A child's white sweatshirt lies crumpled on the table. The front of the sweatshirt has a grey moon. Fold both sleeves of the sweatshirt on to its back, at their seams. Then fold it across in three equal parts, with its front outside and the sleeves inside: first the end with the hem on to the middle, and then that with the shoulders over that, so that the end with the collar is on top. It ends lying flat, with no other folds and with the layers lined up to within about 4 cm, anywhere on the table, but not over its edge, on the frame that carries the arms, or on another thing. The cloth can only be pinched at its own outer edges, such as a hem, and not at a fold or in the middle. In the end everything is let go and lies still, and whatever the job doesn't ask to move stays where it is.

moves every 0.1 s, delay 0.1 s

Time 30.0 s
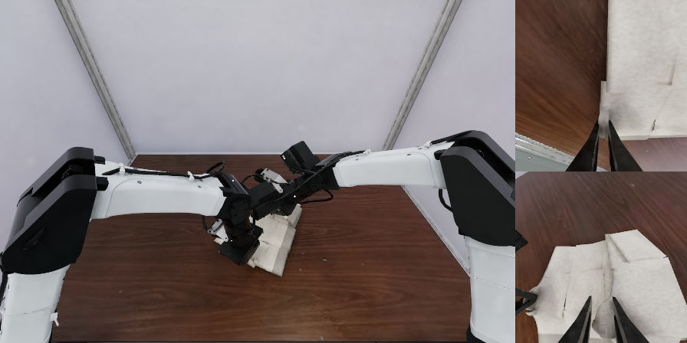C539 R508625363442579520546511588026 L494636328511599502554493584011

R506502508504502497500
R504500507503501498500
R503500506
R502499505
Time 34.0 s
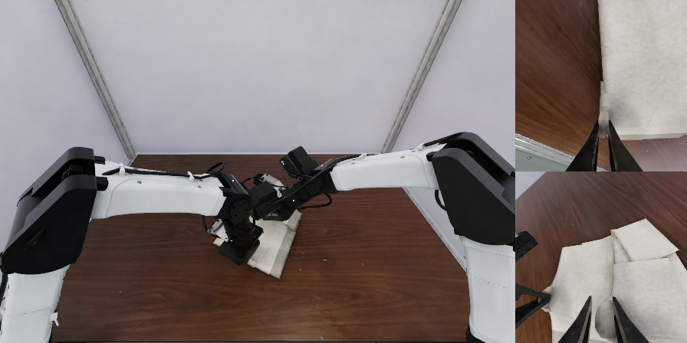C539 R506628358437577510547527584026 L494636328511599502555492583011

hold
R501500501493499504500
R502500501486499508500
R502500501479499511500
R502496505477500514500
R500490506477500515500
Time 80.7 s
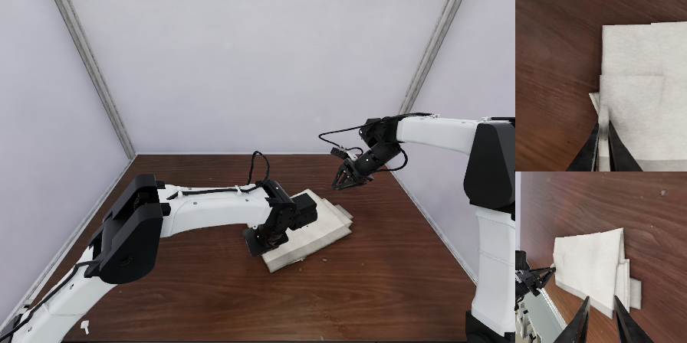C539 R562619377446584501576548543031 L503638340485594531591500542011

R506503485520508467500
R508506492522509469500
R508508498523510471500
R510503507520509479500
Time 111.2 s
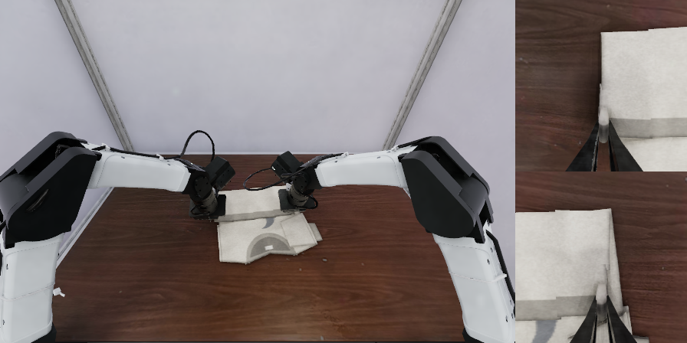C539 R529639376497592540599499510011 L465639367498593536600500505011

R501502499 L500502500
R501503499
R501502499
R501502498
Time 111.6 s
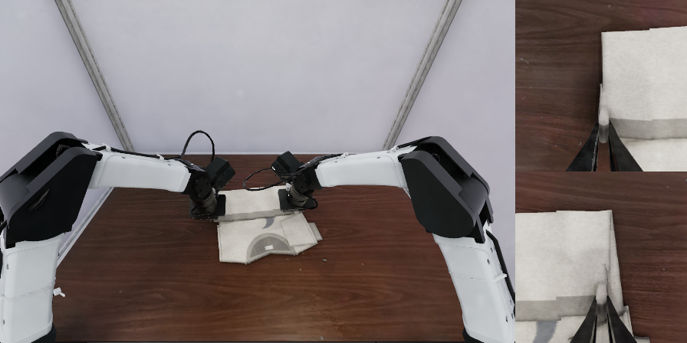C539 R529639376497591541599499510011 L464640367498593536600500505011

R502502498
R501502498
R502502498
R501502498
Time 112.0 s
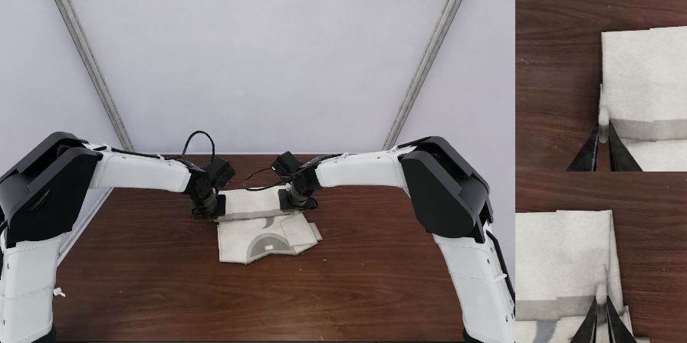C539 R529639376497591541599499510011 L464640367497593536600501505011

R501502498
R501502498
R502502498
R502502499
R501502498
R501502498
R501502498
R502502499
R501501499
R501501499
R501501499
R501501499
R506494491500501499490 L500493495499502500490
R511487483500503499490 L500485492499503500490
R513484468499506499490 L498482485499507500490
R512479459499509500490 L495478479499510499490
R505465467497508501490 L496463483497510499490
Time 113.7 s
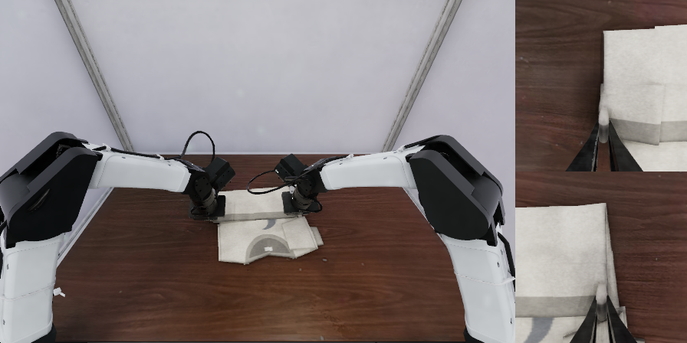C539 R532639371499592539600498508011 L464640366498594535600501503011

R500450480496507502490 L498449492495508499490
R498437506496506503490 L502437509495506499490
R496427523497505505490 L503431519494504498490
R496428537498504506490 L497438527494502499490
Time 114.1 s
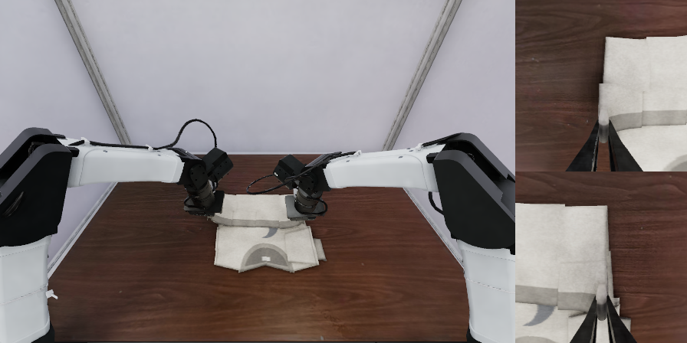C539 R534631363504595532600495504011 L466629364501595530600500495011

R501444539496503504490 L490454529491501502490
R505471537494501500490 L486477530490501505490
R505486535493499499490 L487489529490501505490
R504497535496497499490 L488499529494501504490
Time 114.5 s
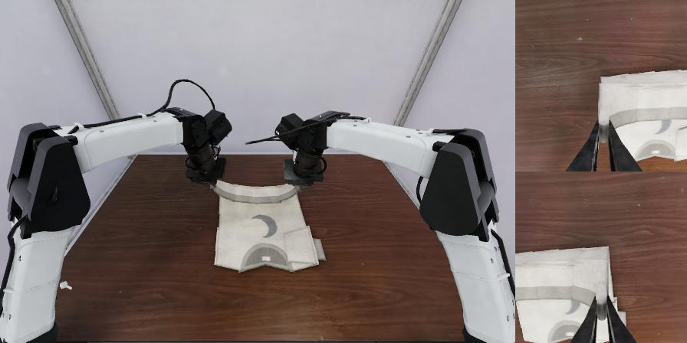C539 R532615378500595531600500498011 L467614378504596528600497495011

R502500537500497501490 L489504530497501503490
R502508535503497501490 L490512530500501502490
R501514535505498501490 L493517531503501501490
R498519534508498501490 L494524529505501500490
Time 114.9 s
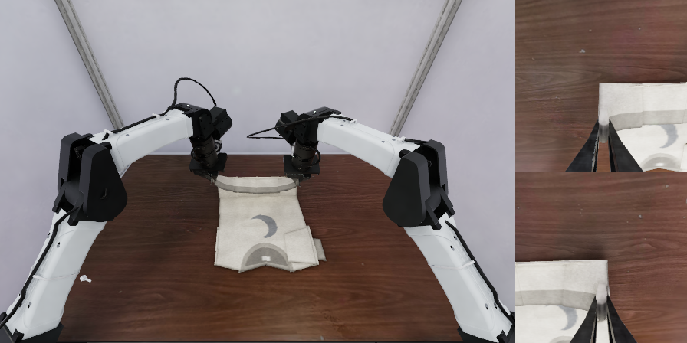C539 R533620387502596527600498499011 L465618387501597524600500495011

R495522535511498502490 L497525530508501499490
R493522534513498502490 L500526530511501498490
R494525532514499502490 L499530527512500498490
R494525529514499502490 L500532523511500499490
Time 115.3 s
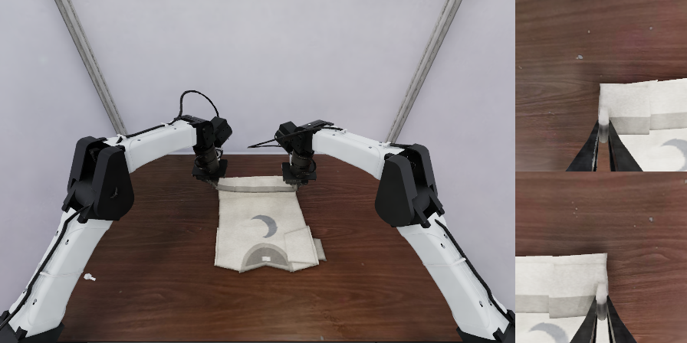C539 R533630392503596529600497500011 L464629392502597525600500494011

R493524526514500502490 L501528521512499499490
R493510524513500502518 L502511521511499498517
R492497522512500503518 L501502519510499498517
R494495514507499502534 L501494516508499498533
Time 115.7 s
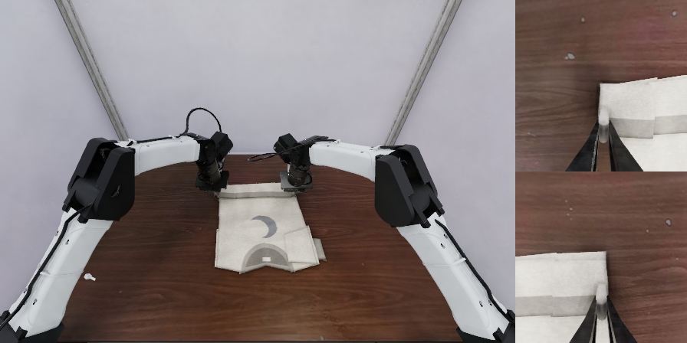C539 R533639396503594535600497500019 L464639394502596529600500494019

R493494512506499502520 L499495512506499499520
R493494511506499503512 L498495509505499500512
R492494510505498503500 L497496508504499500500
R494495510505499503500 L497495507504500500500
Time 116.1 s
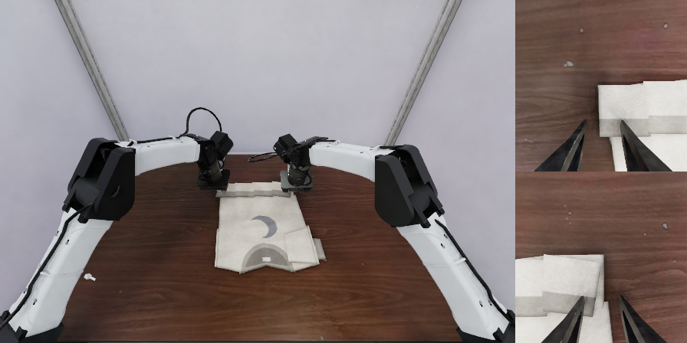C539 R533639397504593537600496500046 L465639396503595532600499494045

R495495507504499502500 L498495506
R496496504 L498494504
R498497501 L498493503
R500497500 L498493502
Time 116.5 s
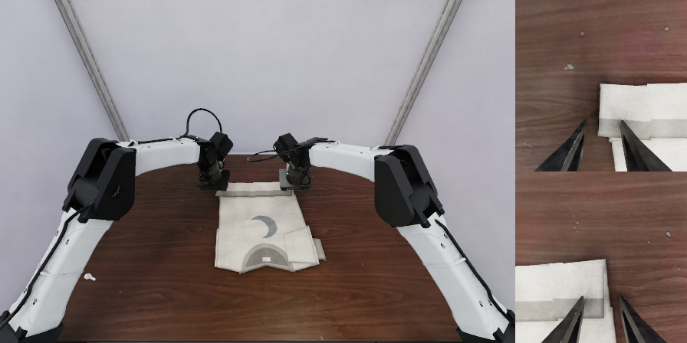C539 R532639399501591541600499501046 L465640397502594534600500493045

R501497499 L498493502
R501497500 L499494501
R501497499 L499494501
R501497499 L500494500
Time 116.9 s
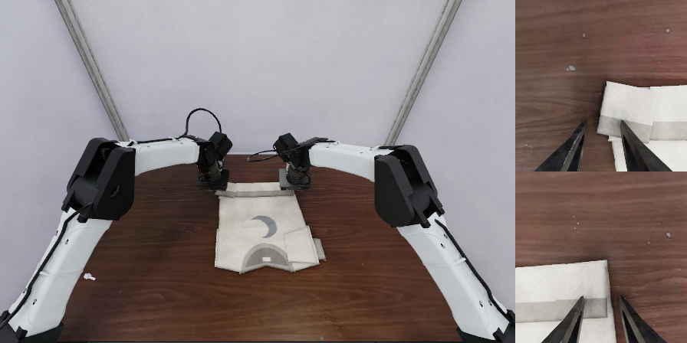C539 R532639399501591541600499501046 L464640397502594535600500494045

R500498499 L500494500
R501497499 L501495500
R501497500 L502496500
R501497500 L502497499
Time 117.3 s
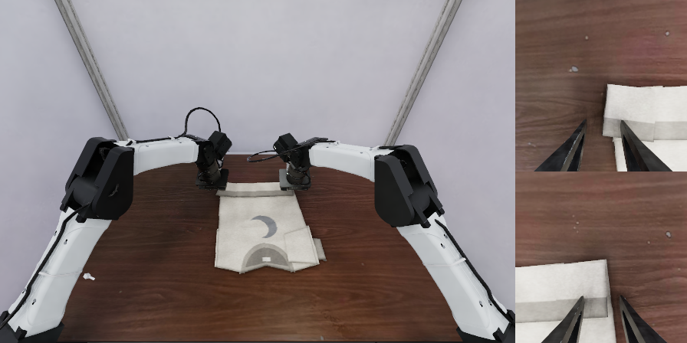C539 R532639399501591541600498501046 L464639397502594535600500494045

R500497501 L502499499
R499497501 L502499499
R499497501
R499497502
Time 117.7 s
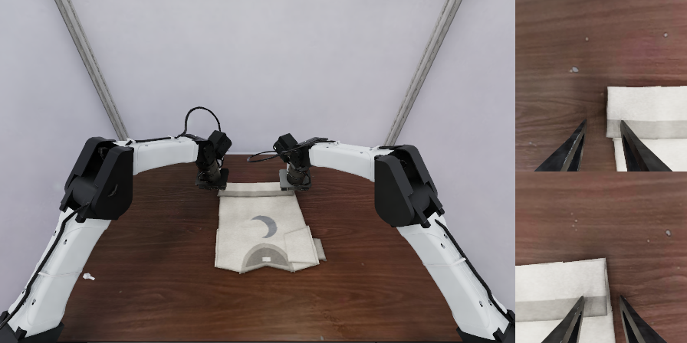C539 R532639399502592540600498501046 L464638398502593535600500494045

R499496502
R499497502
R499497502
R499497502
R499497501
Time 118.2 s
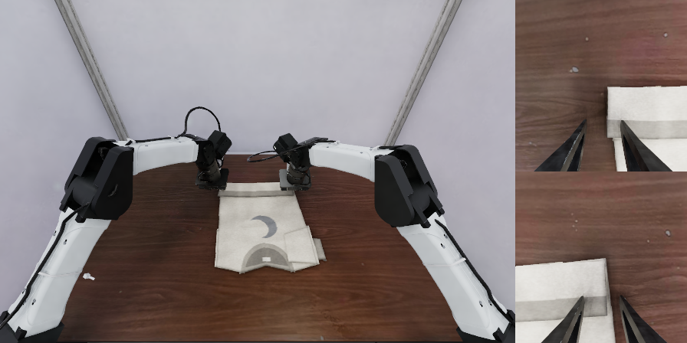C539 R532639399502592540600498501046 L464638398502593535600500494045

R499498501
hold
hold
hold
